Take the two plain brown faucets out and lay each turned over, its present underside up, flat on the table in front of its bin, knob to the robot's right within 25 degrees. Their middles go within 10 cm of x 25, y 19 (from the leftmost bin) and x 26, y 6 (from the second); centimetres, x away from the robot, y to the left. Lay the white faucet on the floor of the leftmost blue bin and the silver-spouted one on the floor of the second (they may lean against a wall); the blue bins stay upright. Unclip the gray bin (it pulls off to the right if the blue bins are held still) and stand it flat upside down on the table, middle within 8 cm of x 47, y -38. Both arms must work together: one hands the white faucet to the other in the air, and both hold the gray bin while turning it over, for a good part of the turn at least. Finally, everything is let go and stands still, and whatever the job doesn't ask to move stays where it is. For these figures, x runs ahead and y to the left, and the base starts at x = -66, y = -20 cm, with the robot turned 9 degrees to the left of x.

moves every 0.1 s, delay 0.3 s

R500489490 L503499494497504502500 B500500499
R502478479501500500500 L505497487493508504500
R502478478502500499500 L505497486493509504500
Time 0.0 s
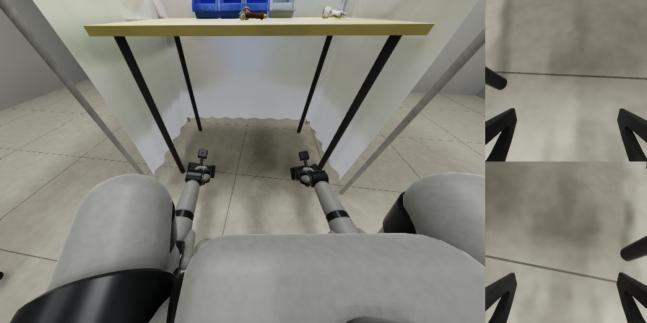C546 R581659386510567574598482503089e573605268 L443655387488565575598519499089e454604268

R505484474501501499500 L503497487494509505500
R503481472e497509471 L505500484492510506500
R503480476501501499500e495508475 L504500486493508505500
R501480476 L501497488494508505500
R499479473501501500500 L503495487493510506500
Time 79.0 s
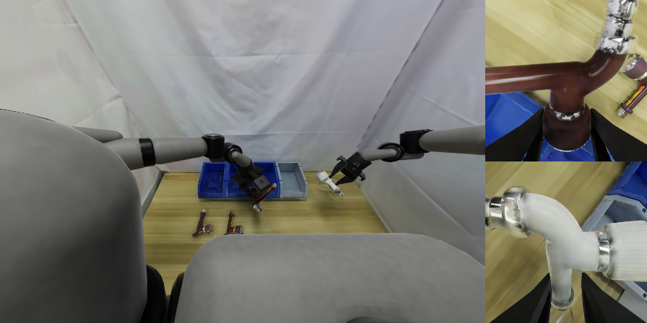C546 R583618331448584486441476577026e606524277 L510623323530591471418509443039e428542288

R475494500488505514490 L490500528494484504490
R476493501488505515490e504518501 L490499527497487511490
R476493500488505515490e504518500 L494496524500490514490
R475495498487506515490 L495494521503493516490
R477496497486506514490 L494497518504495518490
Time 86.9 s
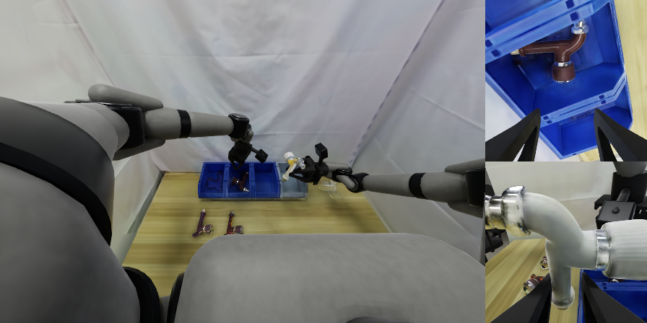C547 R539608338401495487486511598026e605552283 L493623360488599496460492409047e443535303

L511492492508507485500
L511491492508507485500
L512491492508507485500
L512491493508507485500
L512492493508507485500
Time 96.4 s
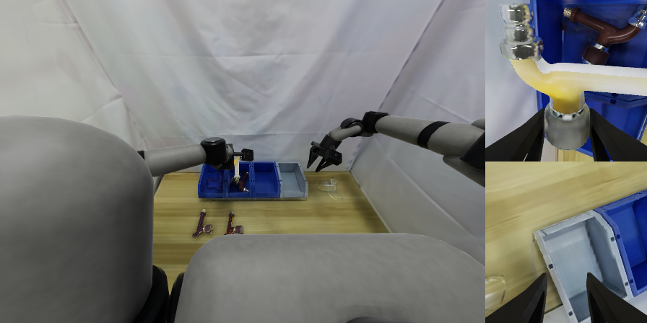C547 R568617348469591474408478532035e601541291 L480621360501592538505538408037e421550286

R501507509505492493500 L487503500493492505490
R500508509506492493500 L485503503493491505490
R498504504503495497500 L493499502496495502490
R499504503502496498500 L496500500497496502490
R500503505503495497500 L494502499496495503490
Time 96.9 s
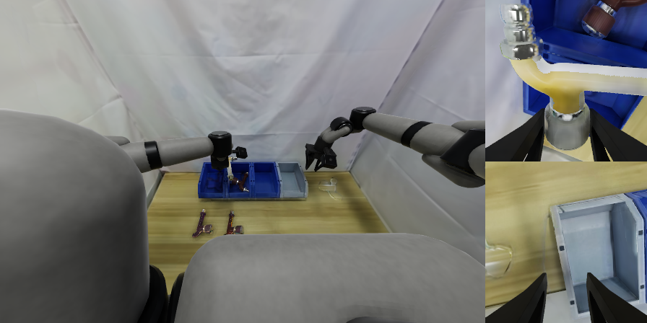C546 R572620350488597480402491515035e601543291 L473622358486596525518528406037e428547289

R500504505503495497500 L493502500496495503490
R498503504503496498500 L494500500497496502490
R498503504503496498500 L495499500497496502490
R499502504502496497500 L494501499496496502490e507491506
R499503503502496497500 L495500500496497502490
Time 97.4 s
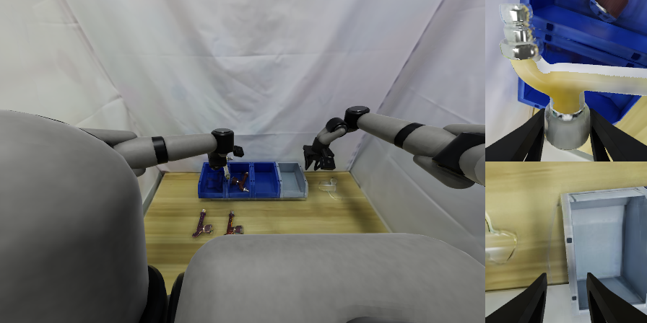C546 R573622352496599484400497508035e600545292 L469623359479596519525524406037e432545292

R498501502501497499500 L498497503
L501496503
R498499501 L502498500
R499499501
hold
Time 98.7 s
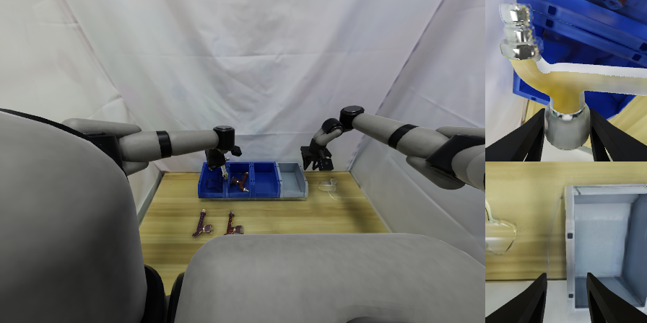C546 R573624354500599487400500502035e599547292 L466623359475596513529520406037e434543294

L489522497498498499490
L496524499
L498526500
L499525501
L502524502
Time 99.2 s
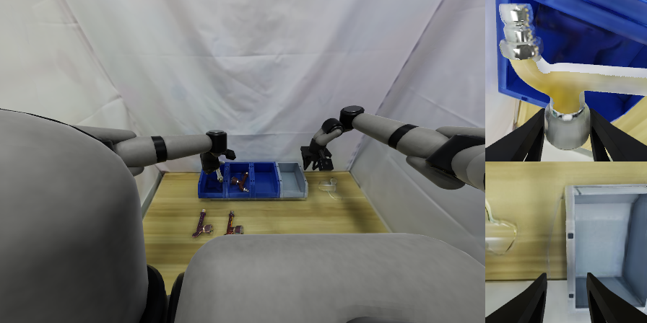C546 R573624354500599487400500502035e599547292 L459630357475597508531516406037e432546292

L501523502
L500519502
L500510501
L500508502
L500508504
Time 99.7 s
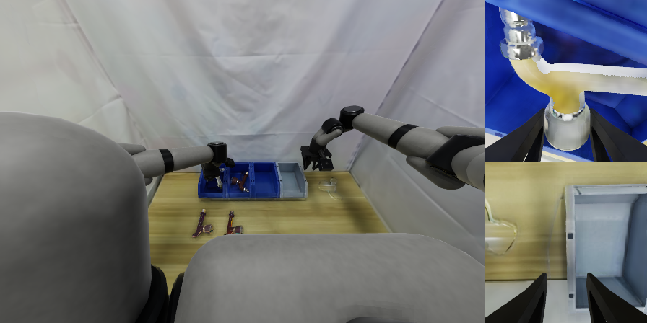C546 R573624354500599487400500502035e599547292 L458642357475597508532516406037e434554292

L500509502
L500509501
L499507503
L499507503
L500507502
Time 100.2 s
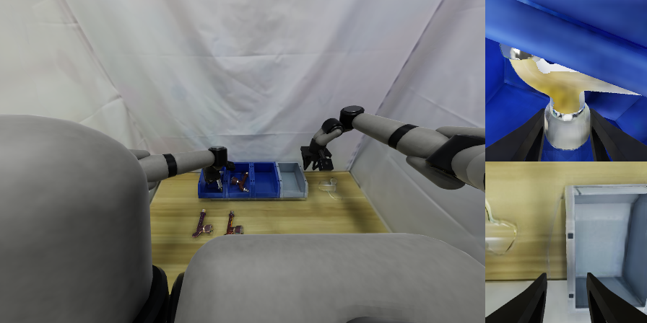C546 R573624354500599487400500502035e599547292 L458647357475597508532516406037e435557292

L500505502
L500502502
L499500503
L499500503
L499500503e502497502
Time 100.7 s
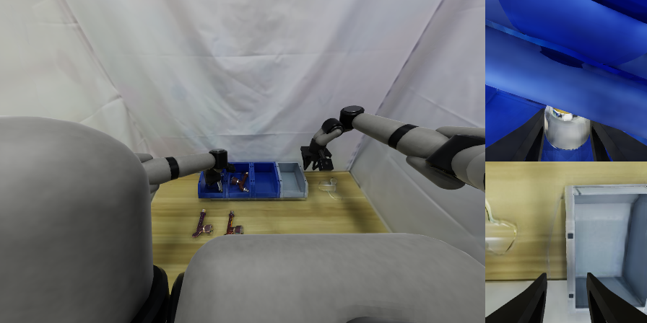C546 R573624354500599487400500502035e599547292 L458650357475597508532515406037e436559292

Le502497502
hold
L501498501
hold
hold
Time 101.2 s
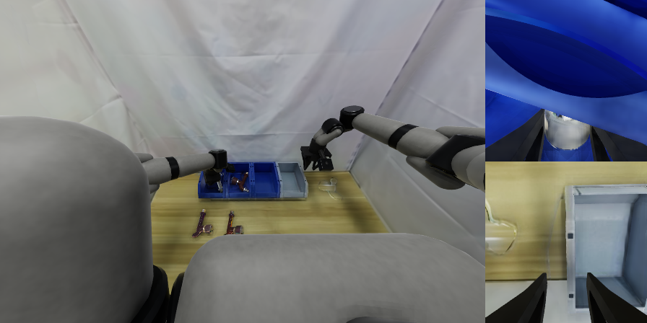C546 R573624354500599487400500502035e599547292 L458651357475596509532517407037e436559292

hold
hold
hold
hold
hold
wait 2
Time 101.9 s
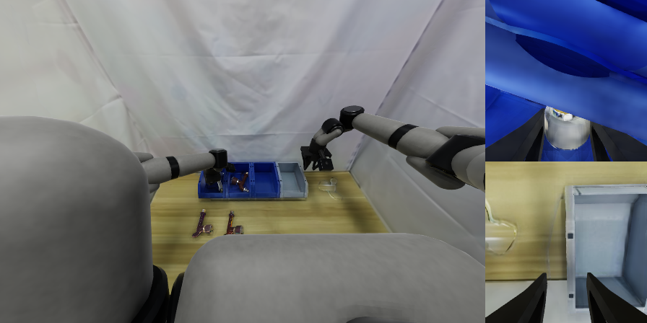C546 R573624354500599487400500502035e599547292 L458650358475596509532517407037e436559292

L500499500500500500514
L500499500500500500510
L500499500500500500509
hold
hold
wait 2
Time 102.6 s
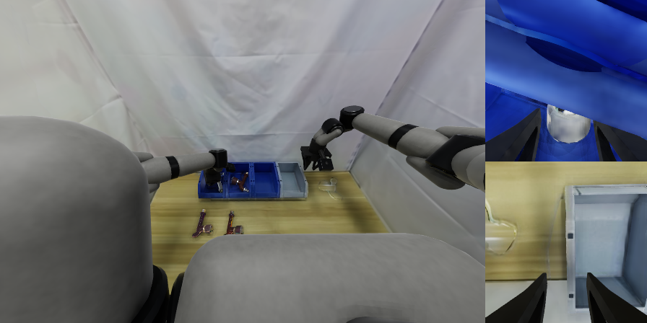C546 R573624354500599487400500502035e599547292 L458650358475596509532517407046e436558293

hold
L500489499
L500478499
L500466501
L496462501
L495475499
L499475498499500500500
L500470495498501500500
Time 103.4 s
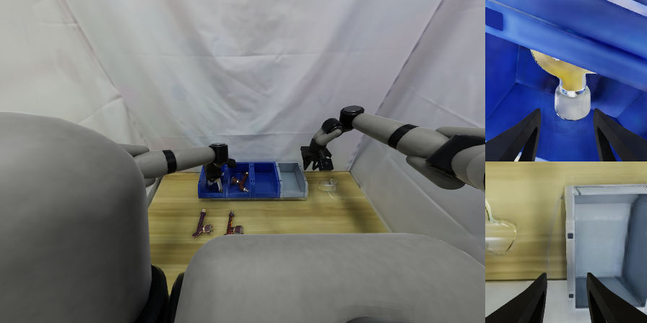C546 R573624354500599487400500502035e599547292 L460641358476597510530518406046e435553293

L501461498498502500500
L499472501
L505487499498508499500
L514499493495516498500
L517499494495519498500
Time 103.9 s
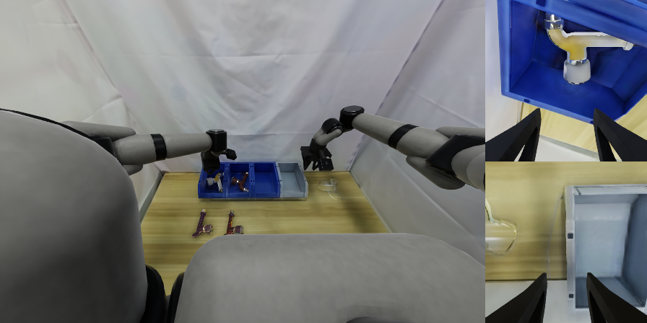C546 R573624354500599487400500502035e599547292 L460626359476596510528517406046e432543292

Re500493500 L517495499496518499500
Re500493500 L515497498496518499500
L516499497496519499500
R500497502 L516500497496519499500
L515499497495519499500
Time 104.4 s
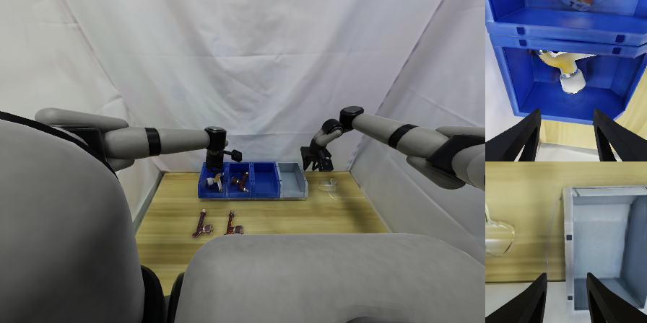C546 R572624353499599487400499502035e599547292 L468626357482598510501510401046e432537291

L515499497495519499500
L514500498496518499500
L514501497496518499500
L514501497495519500500
L516500497496519500500
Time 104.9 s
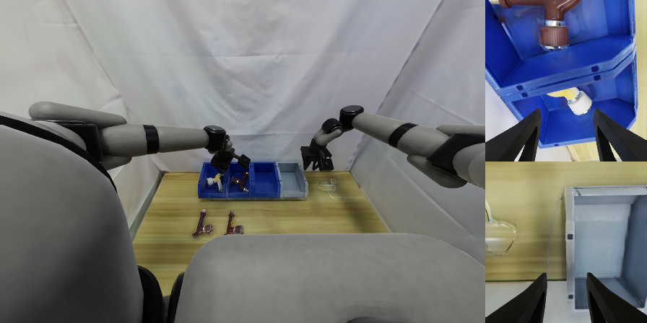C546 R573624354500599487400500502035e599546293 L478626356490599508466504406046e432535291

L517499498496519499500
L516499498496519499500
L516499500496519499500
Re499493500 L517500499496519499500
Re499493500 L517500499496519499500
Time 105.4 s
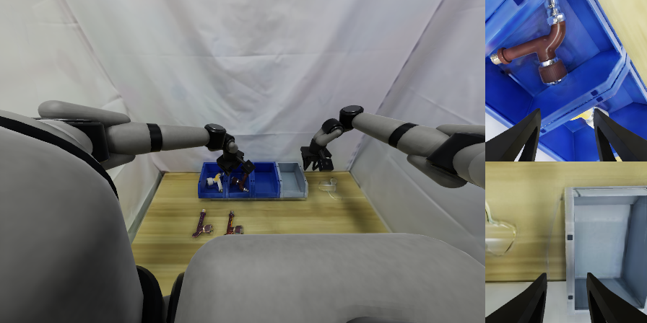C546 R573624353500599487400500502035e599546293 L487627354496600502436499423046e434536293

R500498502 L517502497496519500500
R500498502 L517503497496519500500
L518502497496519499500
L517502498496519499500
R498510499501500500500 L516502498496519500500
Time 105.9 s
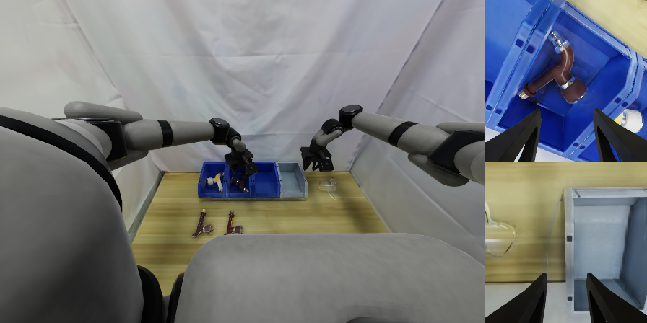C546 R572624353499599487400500501035e598545293 L496627353500600497414498450046e439538297

R497521497 L517503498496519500500
R494528494501498501500 L518503497496519499500
R495531492 L518504497496519499500
R494525494 L512514498497513500500
R495518496 L506521499499506501500
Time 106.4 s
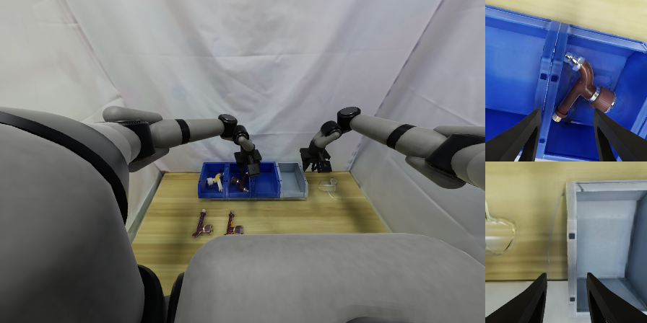C546 R573628354501599489400501501035e599547293 L506628352501599489402499482046e447543302

R496512498e497503501 L502523498499503501500
R497508498e498499501 L502514499
R499507497 L502510501
R500505499 L501510501
R500506499 L500511501
